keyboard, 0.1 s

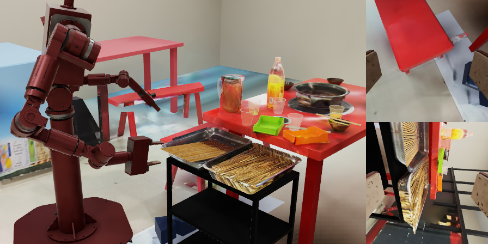R -99 700 1561, 74 18 65, 13 -98 12, 74. L -162 787 2423, 62 74 25, 33 4 -94, 74. Base. Camera 851, 0 34 94, 100 0 0

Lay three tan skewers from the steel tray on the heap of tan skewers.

B 4 -3 0.5
